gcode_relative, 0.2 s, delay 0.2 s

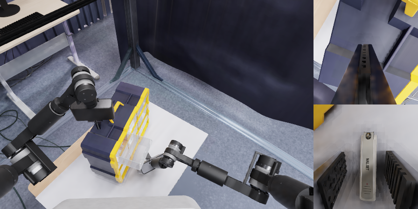R 477 -5 22, 37 32 -87, 48 -87 -12, 37. L 503 178 351, 1 0 -100, 2 -100 0, 0. Camera 8 -25 1102, 62 -4 -78, -4 -100 2

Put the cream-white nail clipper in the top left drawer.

T1 G91 G1 X-0.3 Y0.3 Z-0.7 A0.0 B0.0 C0.0 S35.8
